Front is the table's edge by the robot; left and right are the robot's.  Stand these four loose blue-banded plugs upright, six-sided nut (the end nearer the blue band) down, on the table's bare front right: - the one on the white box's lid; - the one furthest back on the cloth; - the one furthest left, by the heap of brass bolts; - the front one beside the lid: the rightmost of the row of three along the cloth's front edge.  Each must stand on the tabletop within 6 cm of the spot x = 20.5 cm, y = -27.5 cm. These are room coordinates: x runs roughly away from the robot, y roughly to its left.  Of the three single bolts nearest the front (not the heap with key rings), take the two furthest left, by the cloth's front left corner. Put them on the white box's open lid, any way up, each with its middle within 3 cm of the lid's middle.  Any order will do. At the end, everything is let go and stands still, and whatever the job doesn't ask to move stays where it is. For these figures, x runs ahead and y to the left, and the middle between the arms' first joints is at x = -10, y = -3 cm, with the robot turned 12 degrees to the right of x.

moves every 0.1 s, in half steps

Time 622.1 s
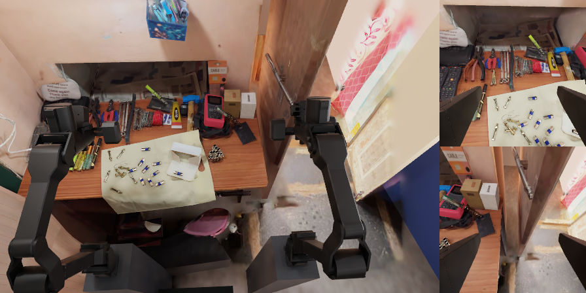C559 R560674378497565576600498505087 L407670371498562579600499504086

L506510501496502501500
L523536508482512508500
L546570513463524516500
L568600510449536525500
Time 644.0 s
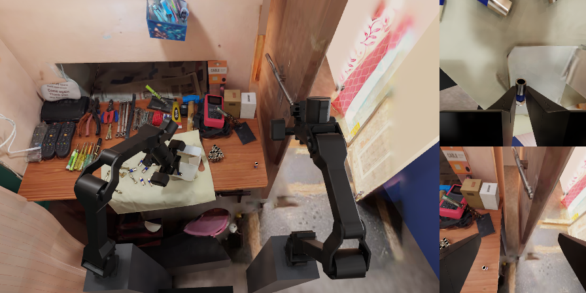C559 R560674378497565576600498505086 L460737363525596491533500594008

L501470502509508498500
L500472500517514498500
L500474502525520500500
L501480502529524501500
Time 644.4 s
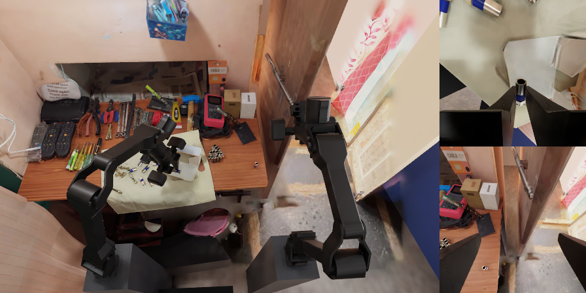C559 R560674378497565576600498505086 L460732364525597500542489590008

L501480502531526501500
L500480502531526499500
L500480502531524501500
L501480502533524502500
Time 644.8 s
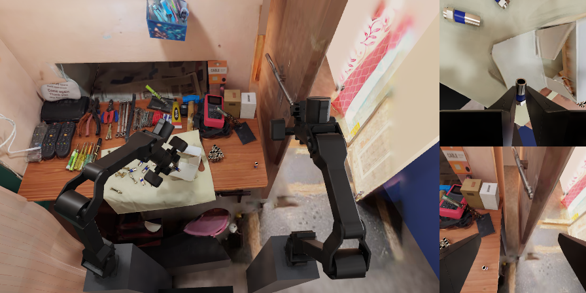C559 R560674378497565576600498505086 L460728364527595516557471577008

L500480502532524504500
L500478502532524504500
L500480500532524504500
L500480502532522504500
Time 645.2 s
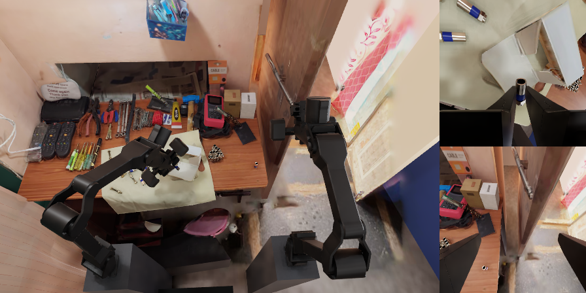C559 R560674378497565576600498505086 L460724364529591531570458558008

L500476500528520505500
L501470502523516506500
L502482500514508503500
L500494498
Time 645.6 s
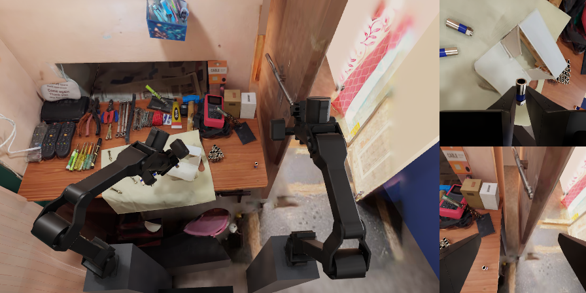C559 R560674378497565576600498505086 L460720365529587540576453545008

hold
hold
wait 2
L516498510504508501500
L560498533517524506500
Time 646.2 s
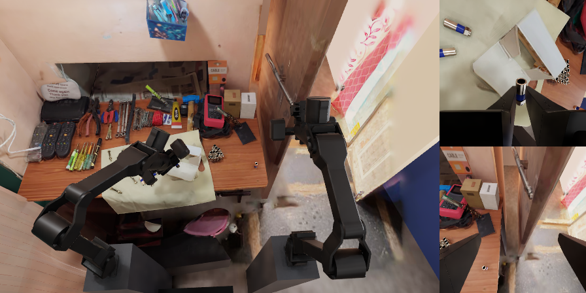C559 R560674378497565576600498505086 L463720366530586541577452542008

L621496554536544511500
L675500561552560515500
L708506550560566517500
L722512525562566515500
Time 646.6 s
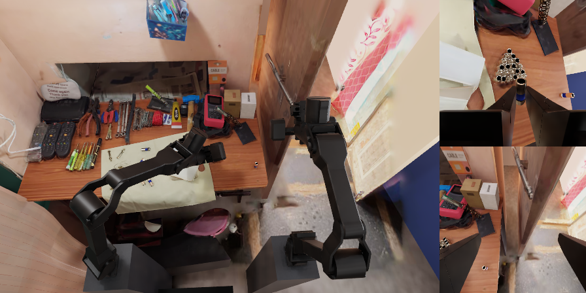C559 R560674378497565576600498505086 L498722376543573554589455490008

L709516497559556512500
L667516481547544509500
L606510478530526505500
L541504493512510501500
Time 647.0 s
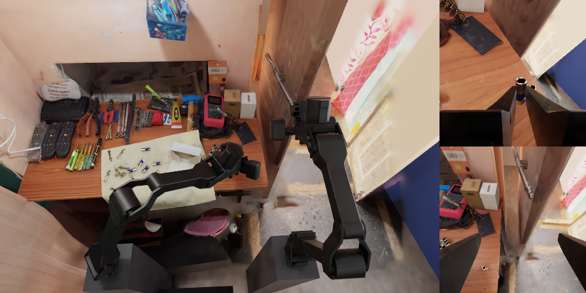C559 R560674378497565576600498505086 L527725372555560558583468454008

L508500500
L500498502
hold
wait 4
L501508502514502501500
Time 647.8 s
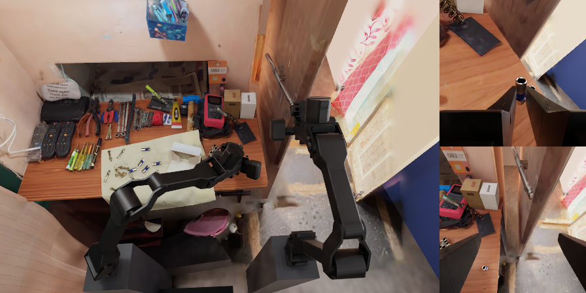C559 R560674378497565576600498505086 L527725372555559559583468454008

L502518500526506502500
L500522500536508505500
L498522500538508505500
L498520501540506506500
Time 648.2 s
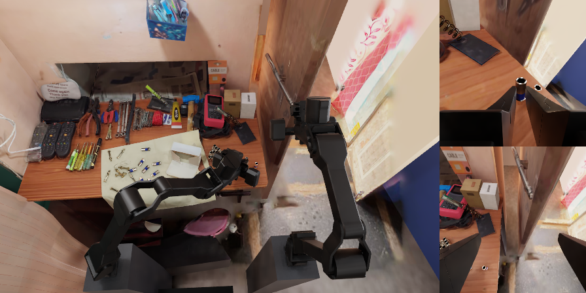C559 R560674378497565576600498505086 L527729373558544568581482443008

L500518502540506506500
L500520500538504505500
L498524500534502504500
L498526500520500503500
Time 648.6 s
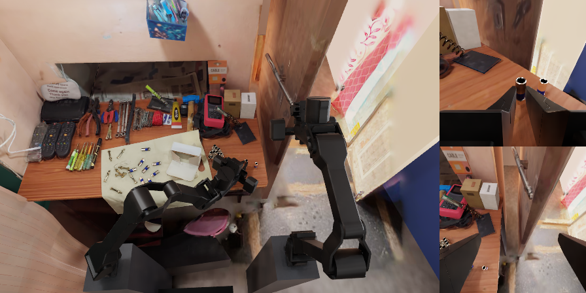C559 R560674378497565576600498505086 L527733373559528576579499439008

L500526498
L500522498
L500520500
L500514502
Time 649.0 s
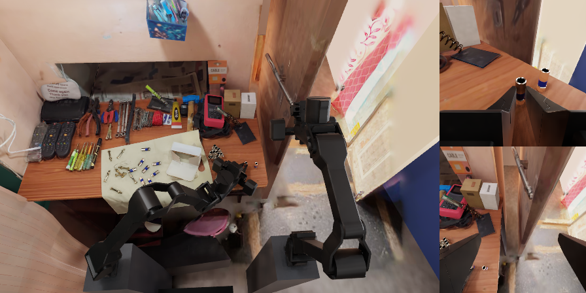C559 R560674378497565576600498505086 L527737373559527576579500438008

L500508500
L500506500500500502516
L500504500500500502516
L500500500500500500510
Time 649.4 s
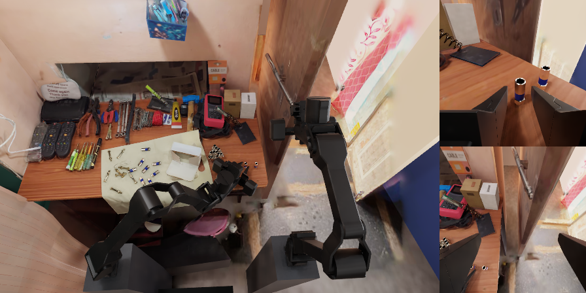C559 R560674378497565576600498505086 L527737373559528576579501438025

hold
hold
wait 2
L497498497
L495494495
